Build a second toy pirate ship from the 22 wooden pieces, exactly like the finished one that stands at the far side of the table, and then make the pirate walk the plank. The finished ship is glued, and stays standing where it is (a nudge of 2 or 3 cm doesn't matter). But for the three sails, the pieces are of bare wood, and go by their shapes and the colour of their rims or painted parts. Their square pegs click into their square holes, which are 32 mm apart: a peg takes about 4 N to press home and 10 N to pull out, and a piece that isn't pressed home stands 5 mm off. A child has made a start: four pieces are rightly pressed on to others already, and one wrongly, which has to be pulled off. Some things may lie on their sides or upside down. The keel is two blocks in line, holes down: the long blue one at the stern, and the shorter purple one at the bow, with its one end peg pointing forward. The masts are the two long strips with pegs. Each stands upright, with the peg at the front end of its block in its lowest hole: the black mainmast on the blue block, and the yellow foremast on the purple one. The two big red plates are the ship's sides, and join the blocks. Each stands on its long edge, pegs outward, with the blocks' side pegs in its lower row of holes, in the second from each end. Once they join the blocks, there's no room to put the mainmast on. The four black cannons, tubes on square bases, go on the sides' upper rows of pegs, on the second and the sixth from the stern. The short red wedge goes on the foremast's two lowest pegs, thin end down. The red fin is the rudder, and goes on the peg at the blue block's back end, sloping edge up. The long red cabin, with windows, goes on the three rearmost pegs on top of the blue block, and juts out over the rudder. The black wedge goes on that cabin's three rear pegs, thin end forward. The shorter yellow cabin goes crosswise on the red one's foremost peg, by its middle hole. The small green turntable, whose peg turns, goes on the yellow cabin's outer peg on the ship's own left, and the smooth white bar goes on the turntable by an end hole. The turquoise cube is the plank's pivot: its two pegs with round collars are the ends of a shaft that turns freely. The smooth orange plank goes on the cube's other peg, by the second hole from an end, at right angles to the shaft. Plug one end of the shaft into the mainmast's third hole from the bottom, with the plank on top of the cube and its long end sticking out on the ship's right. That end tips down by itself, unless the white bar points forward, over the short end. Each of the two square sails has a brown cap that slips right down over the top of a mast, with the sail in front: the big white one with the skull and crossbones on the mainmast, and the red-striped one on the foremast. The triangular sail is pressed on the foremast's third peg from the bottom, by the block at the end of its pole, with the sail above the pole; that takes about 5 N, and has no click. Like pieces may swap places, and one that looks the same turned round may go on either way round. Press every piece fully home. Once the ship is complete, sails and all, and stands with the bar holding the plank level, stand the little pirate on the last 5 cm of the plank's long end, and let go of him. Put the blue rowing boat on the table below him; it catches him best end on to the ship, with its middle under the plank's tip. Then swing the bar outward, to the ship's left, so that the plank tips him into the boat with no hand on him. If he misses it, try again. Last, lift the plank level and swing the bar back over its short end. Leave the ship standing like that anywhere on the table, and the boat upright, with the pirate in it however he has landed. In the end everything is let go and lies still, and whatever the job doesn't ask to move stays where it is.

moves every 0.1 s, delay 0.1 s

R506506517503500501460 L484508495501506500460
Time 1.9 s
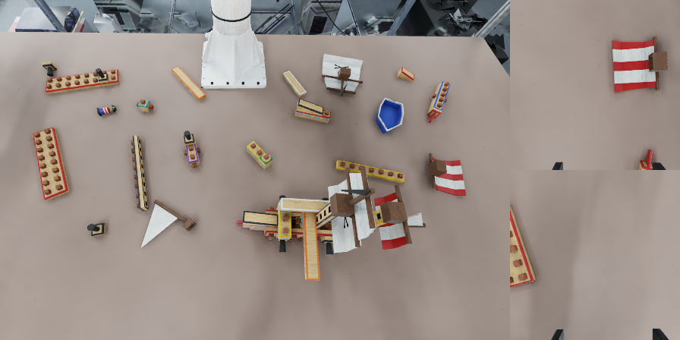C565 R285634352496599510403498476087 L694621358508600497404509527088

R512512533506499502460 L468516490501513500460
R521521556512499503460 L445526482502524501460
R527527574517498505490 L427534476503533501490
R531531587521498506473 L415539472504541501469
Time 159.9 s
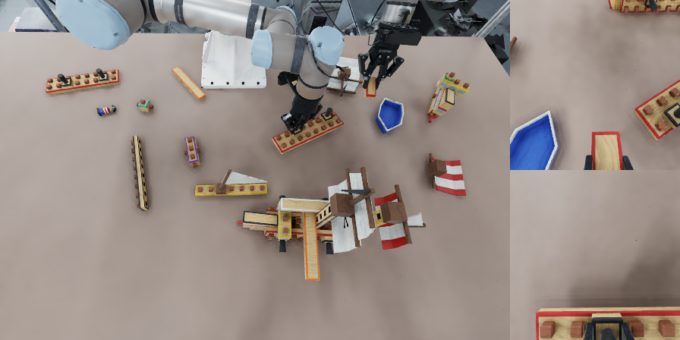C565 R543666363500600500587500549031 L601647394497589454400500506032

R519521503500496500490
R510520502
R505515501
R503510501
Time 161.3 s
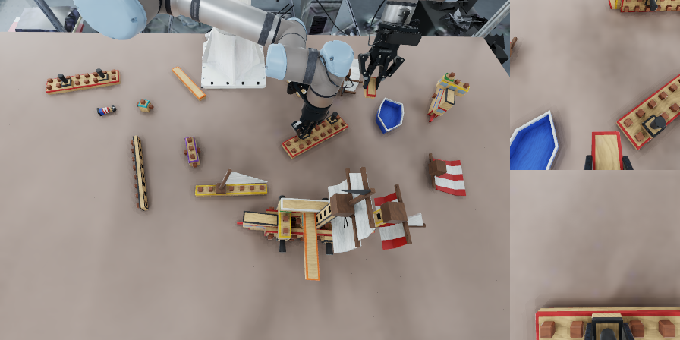C565 R550673364500600500585500553031 L601647394497589454400500506032

R500500500500500500505
R500500500500500500505
R500500500500500500505
hold
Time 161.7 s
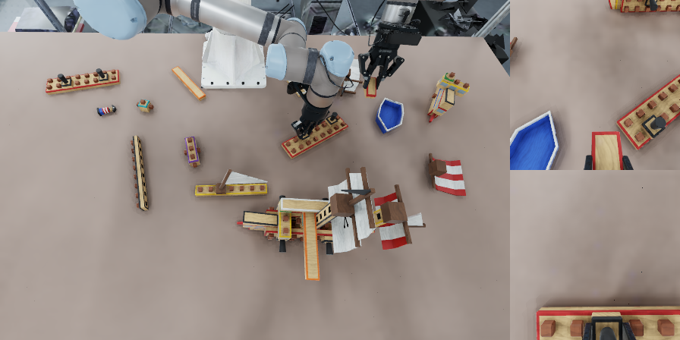C565 R550673364500600500585500553035 L601647394497589454400500506032

hold
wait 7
R500486500
R500472500
R496459499500504499500
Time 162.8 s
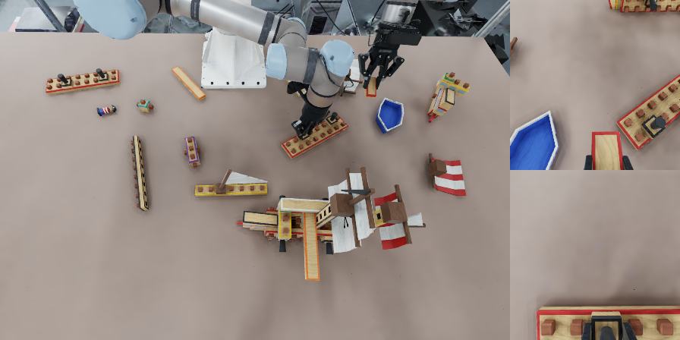C565 R551671364500600500585500553035 L601647394497589454400500506032

R490452496501509498500
R473458489502521495500
R459466484503532492500
R448478480505540491500 L483501491
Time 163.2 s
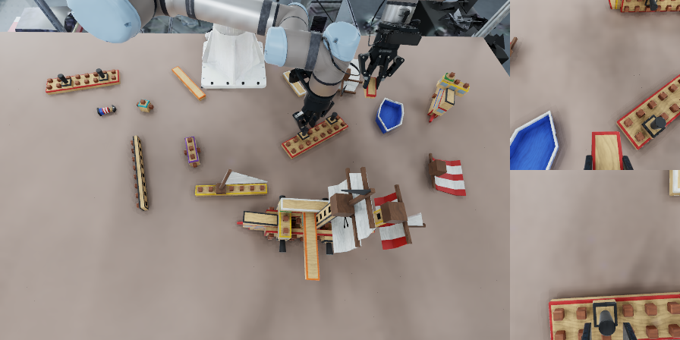C565 R548660363503600500590497544035 L601647394497589454400500506032

R442487478506546490500 L466503481
R440494478508549489500 L444506469501504499490
R441498478509550489500 L426509459502508499490
R442500478511551489500 L414511452505517498490
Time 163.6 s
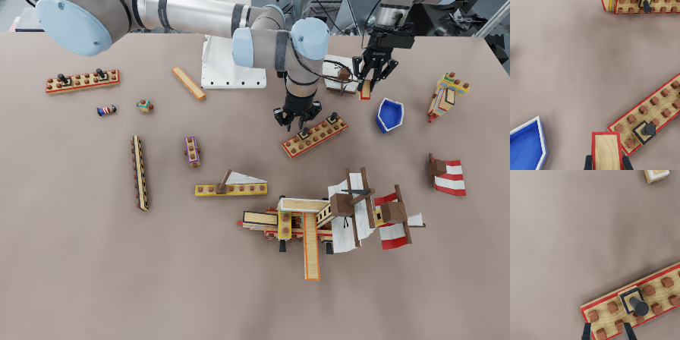C565 R535657358513599502599487506035 L592648389497589455400500507032

R443502478512551489500 L407513449507525498490
R444503478514550490500 L403513446507534498490
R445504478515550490500 L401514445507540499490
R445504479516550491500 L400515445506545499490
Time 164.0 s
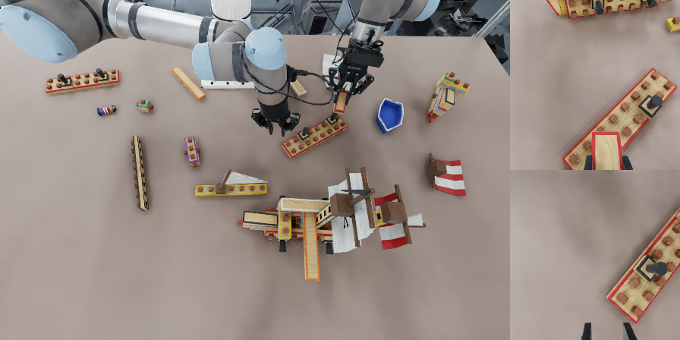C565 R523657354522597505593480469035 L572651379490591460403500525032

R445505479517549491500 L400516445505548500490
R443505478519549491500 L400517445503549501490
R442505478520548491500 L401519446502550502490
R440506477521548491500 L401521446499549504490
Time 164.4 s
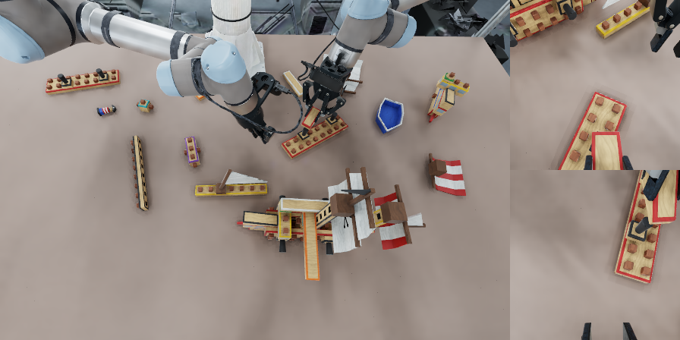C565 R509658348534594507566482428035 L545656364475593473423498564032

R438506476522547492500 L401523446498549504490
R442506478521541493500 L403528447496546505490
R446506480519535494500 L405532448495544506490
R460505485513524496500 L421536457494536505490
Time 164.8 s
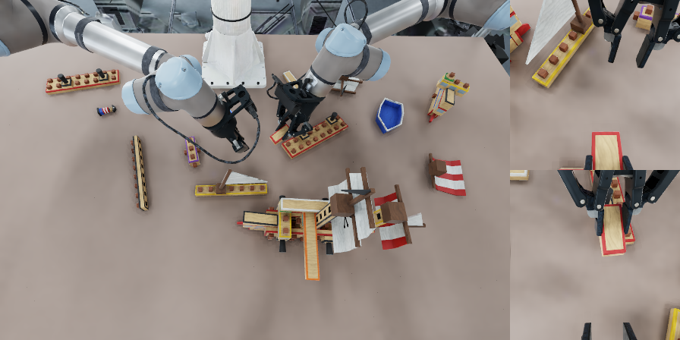C565 R495660343543590509534493406035 L521663352463592484454497589032

R473504490509515498500 L436539465495530505490
R483504494505508499500 L458535476496520503490
R490503496502504500500 L475531486497512502490
R494502497 L487527492499507501490
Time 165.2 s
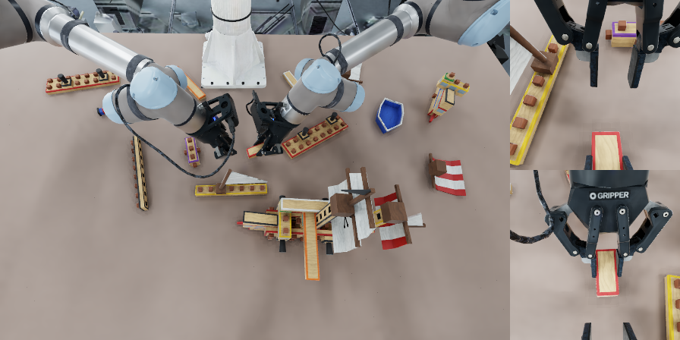C565 R490660341546588510523499403035 L506671344457589490476500597032

R495502498 L495524496499503501490
R496501498 L497518499
R498501499 L499512501
L500507501
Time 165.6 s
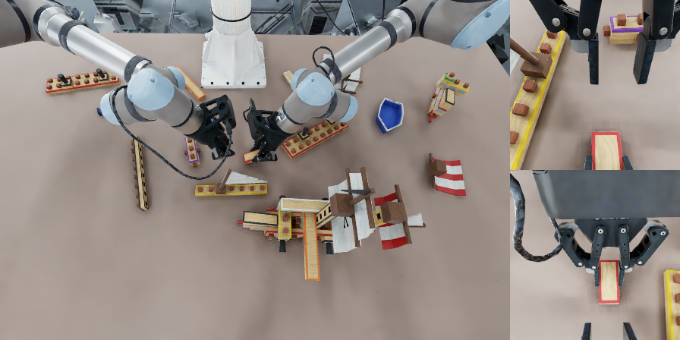C565 R489661341546588510521500402035 L505676343456589490479500598032

L500504501
L500503501
L500502501
hold
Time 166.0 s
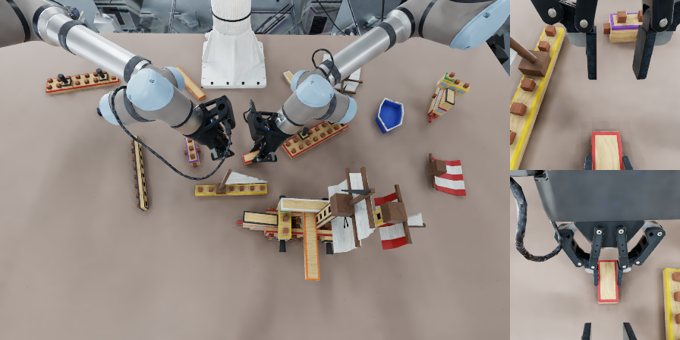C565 R488661340546588509521499402035 L505677343455589490479500598032

hold
hold
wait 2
R501500500500500500511 L500500499500500499516
R501500500500500500511 L500500499500500499516
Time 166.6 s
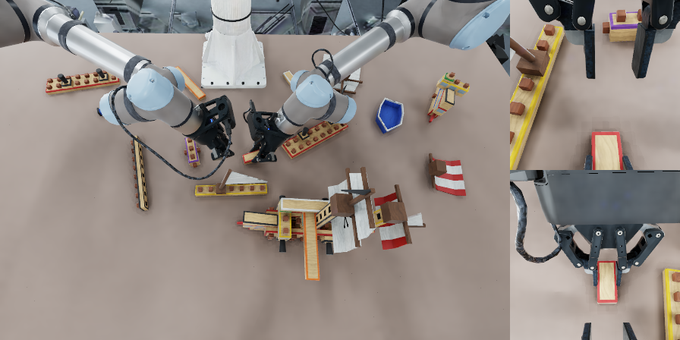C565 R489661340546588509522499402035 L505677343456589490479500598032

R500500500500500500511 L500500499500500499516
R500500500500500500511 L500499500500500500516
L500499500500500500516
hold
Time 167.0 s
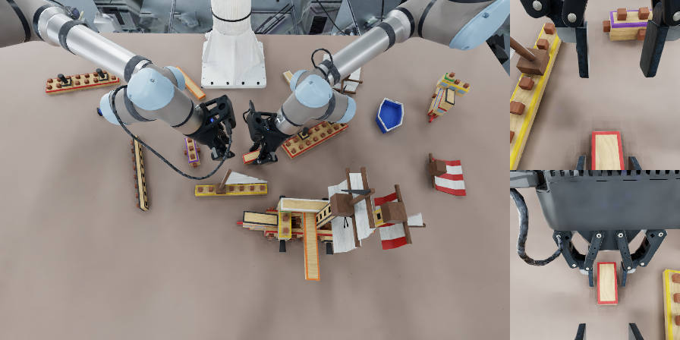C565 R489660340546588509522499402047 L505678343456589490479500598048

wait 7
L506489501
L512478502
L521465503
L528456504
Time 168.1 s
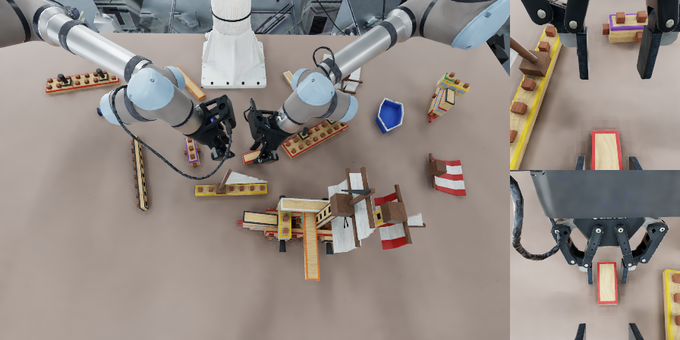C565 R489660340546588509522499402047 L506675343456589490479500598048

R512501501498500510500 L541448505
R525502502496500519500 L552442505
R536502503495500526500 L562441505
R543501504494500530500 L567440504
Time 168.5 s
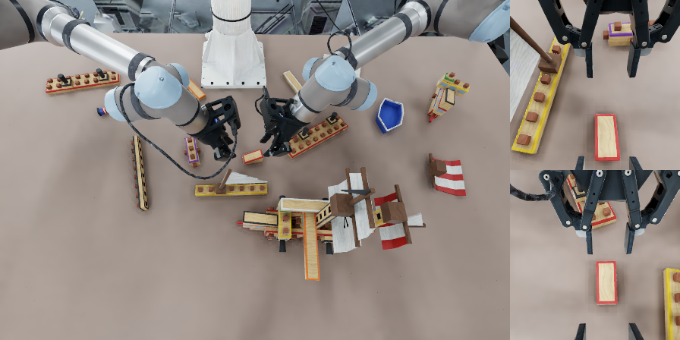C565 R492662340537592508521499402047 L517661344456589490479500598048

R533500504495500524500 L562448504
R522500503496500517500 L555455504
R512499502498500510500 L538469503
R506499501499500505500 L524481502
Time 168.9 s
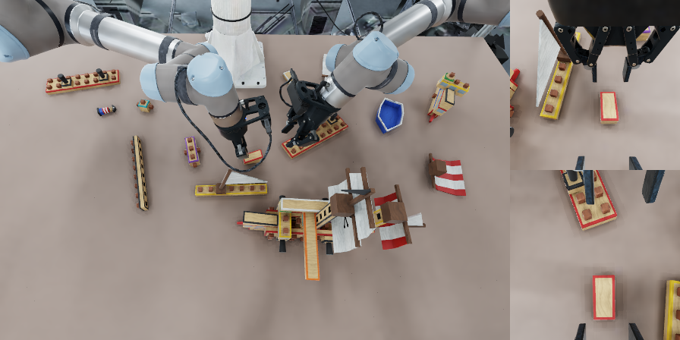C565 R499662341520598504521500402047 L530650345456589490479500598048

R504500501 L513490501
R502500501 L506495500
L503498500
hold
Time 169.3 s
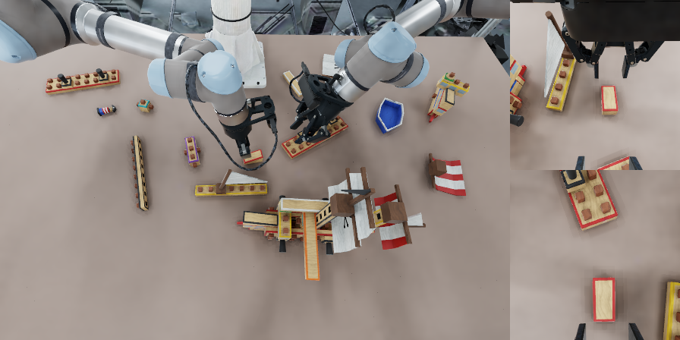C565 R500662341517599503521500402047 L535647345456589490479500598048

hold
hold
hold
hold
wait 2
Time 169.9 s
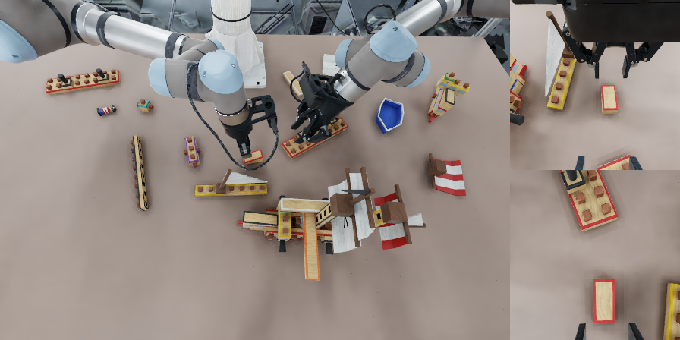C565 R501661341517598503521500402047 L535647345456589490479500598048

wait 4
R508512501
R515524503
R519533503
R522538505
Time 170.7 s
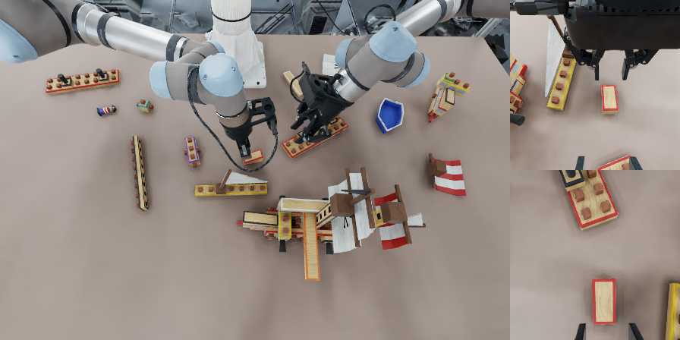C565 R502665342517598503521500402047 L535647345456589490479500598048

R519537504
R515536504
R511529503
R508524503
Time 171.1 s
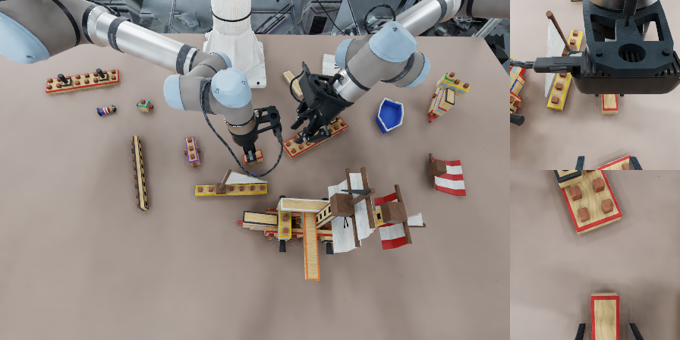C565 R505673342517598503521500402047 L535647345456589490479500598048

R506516502
R505510502
R504505501
R503502501
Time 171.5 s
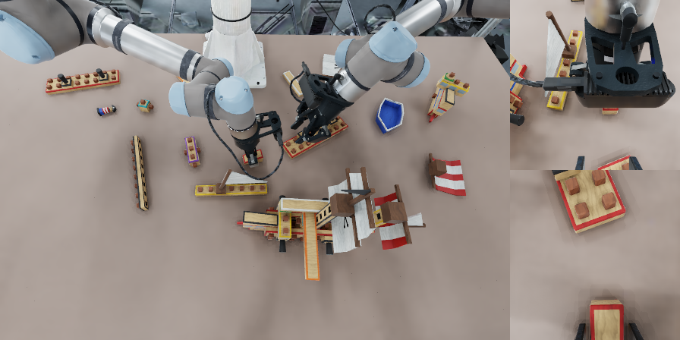C565 R506678342517598503521500402047 L535647345456589490479500598048

R503501501
R502500501
R502500501
hold
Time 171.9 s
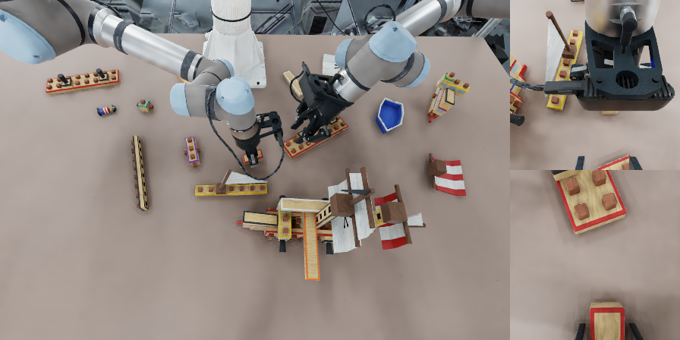C565 R507678343517598503521500402047 L535647345456589490479500598048

hold
hold
hold
hold
R499500500500499500460
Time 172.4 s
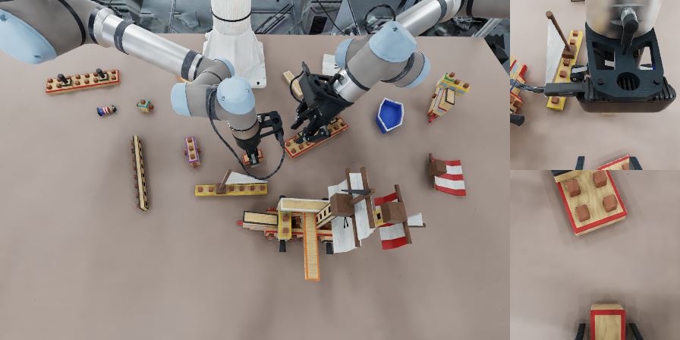C565 R507678343517598503521500402047 L535647345456589490479500598048

R499500500500499500460
R499500500500499500460
hold
R499500500500500500466
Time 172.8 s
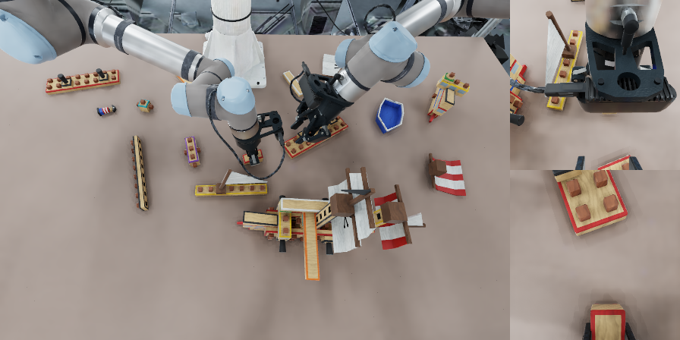C565 R507678343517598503522500402032 L535647345456589490479500598048

R499500500500500500468
R499500500500500500468
R499500499500500500468
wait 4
R500488500
R500475500
R495460501
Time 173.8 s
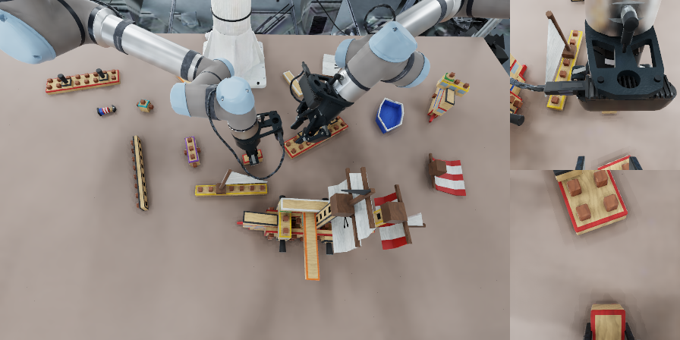C565 R507677343517598504522500402032 L535647345456589490479500598048

R489449501
R469442498500502500490
R451439495500504500490
R435443486500507500490
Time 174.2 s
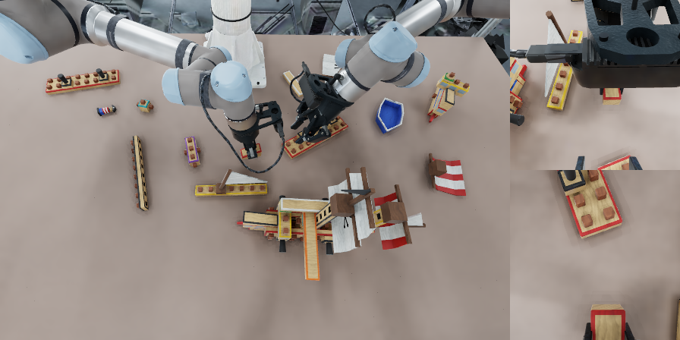C565 R503664342517598503521500402032 L535647345456589490479500598048

R424449478500509500490
R420462464500511500490
R420473452500512500490
R430492438500511500490
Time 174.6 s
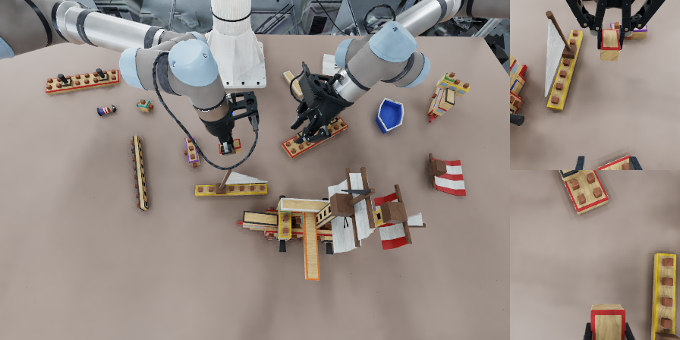C565 R485653336517598502514500401032 L535647345456589490479500598048

R439508428500511500490
R458526432500508500490
R473542440500506500490
R487547458500503500490
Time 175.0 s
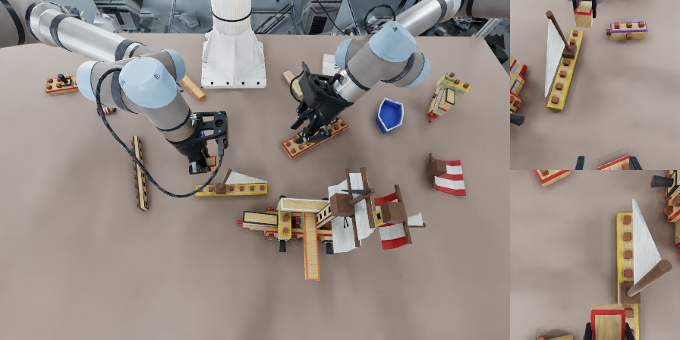C565 R472655321517598501506499400032 L535647345456589490479500598048

R498546474
R502534486
R503522493
R504513498
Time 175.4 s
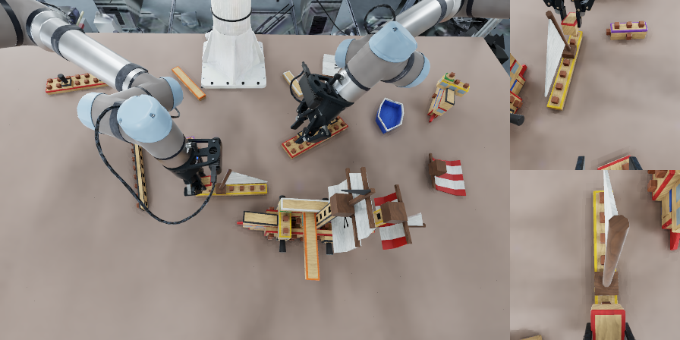C565 R470666313518598500504499400032 L535647345456589490479500598048

R503507500
R503503501
R502500501
R501498501
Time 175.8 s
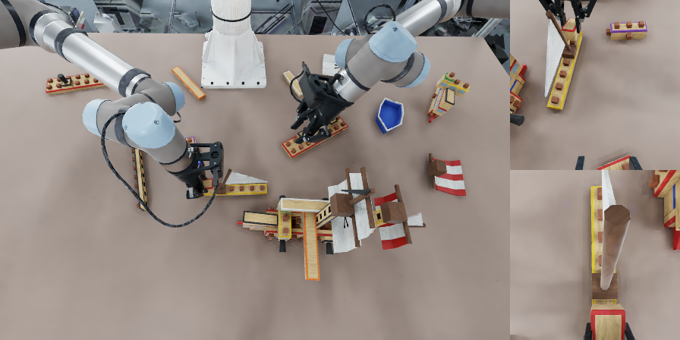C565 R470668313518598500504499400032 L535647345456589490479500598048

R500497501
R500497501
R500497501
R499498500
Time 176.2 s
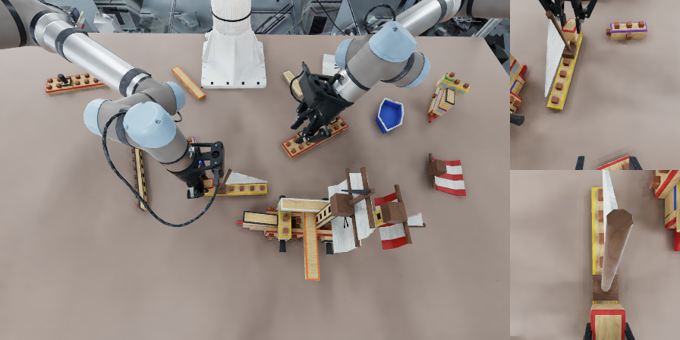C565 R471668313518598500504499400032 L535647345456589490479500598048

hold
hold
R498501499
R498501499
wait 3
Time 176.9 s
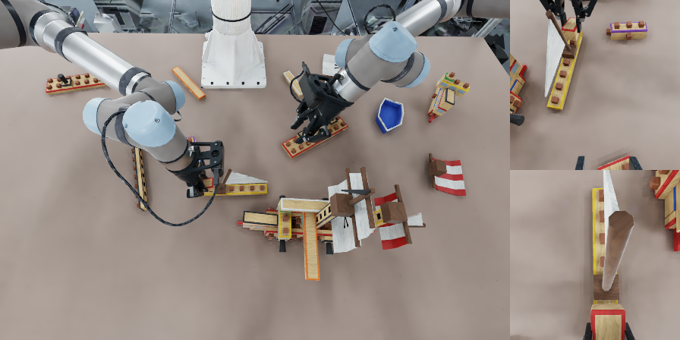C565 R470668313518598500504499400032 L535647345456589490479500598048

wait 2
R501503500
R503506500
R503508500
R503509500
R504507501
R504506501
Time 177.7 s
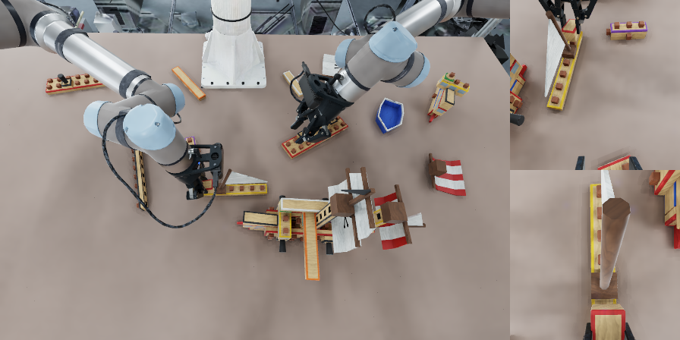C565 R470670312517598500504499400032 L535647345456589490479500598048

R503505501
R503504501
R503503502
R503503502
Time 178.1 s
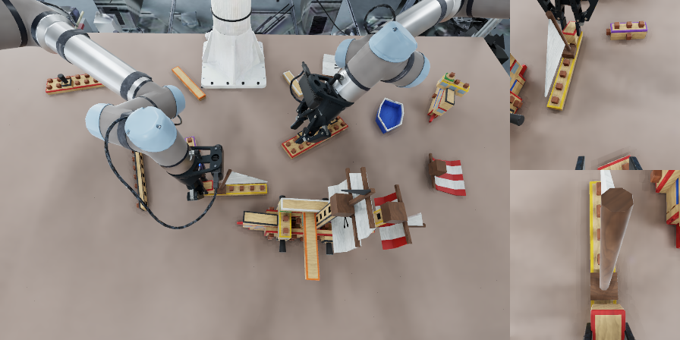C565 R470671312517598500504499400032 L535647345456589490479500598048

R503502502
R503502502
R503501502
R503501502
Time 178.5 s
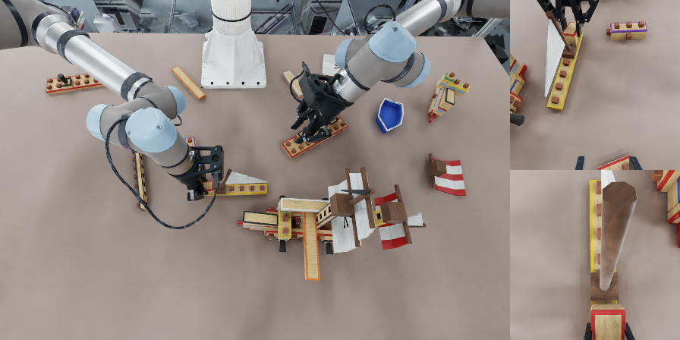C565 R470671312518598500504499400032 L535647345456589490479500598048

R503502502
R503503502
R503504502
R500500500
R500500500
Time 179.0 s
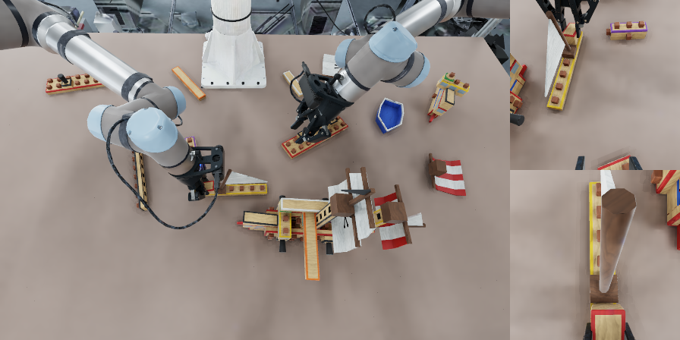C565 R471671312518598500504499400032 L535647345456589490479500598048

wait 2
R499500501
R499500502
R499500503
R499500504
R500500504
R501500503
R502500502
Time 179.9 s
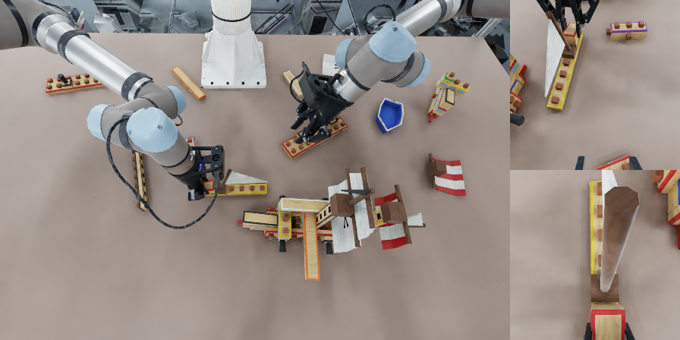C565 R471671313518598500504499400032 L535647345456589490479500598048

R502500500
R501500500
R501500499
R500500499
R499500499
R499499500
R499499501
R500499501
R501499501
hold
hold
hold
hold
hold
hold
R500500500
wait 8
R499500500
hold
hold
R499501500
R499502500
R500502500
R500503500
R500504500
R500504500
R500504500
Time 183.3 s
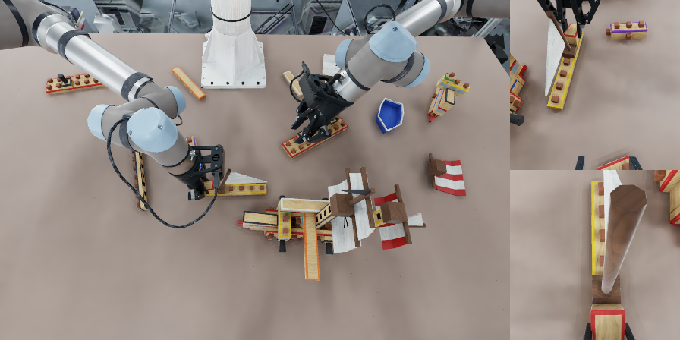C565 R470672313518598500504499400032 L535647345456589490479500598048

R501504500
R501503500
R501503501
R501502501
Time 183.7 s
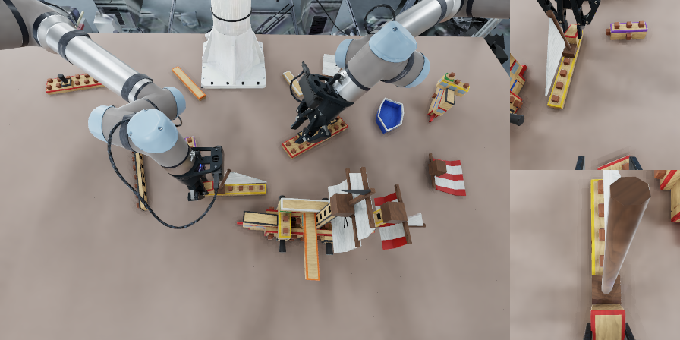C565 R470673313518598500504499400032 L535647345456589490479500598048

R501502501
R501502501
R501503501
R501503501
R501503501
R501503501
R501503501
R501503501
R501502501
R501502501
R501502501
